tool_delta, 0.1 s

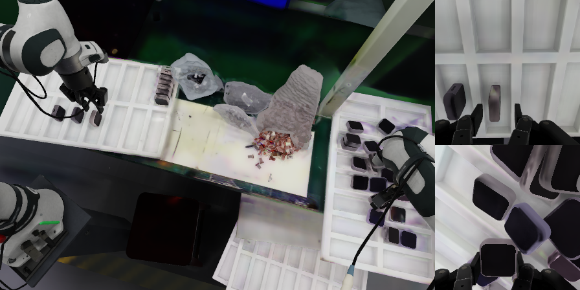R 484 806 107, -11 95 -30, 90 23 38, 48. L -399 775 401, -3 97 -25, 99 -2 -17, 46. Camera 853, 0 94 34, 100 0 0

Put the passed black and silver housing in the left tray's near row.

R499497490500500500460 L489534452494500504501
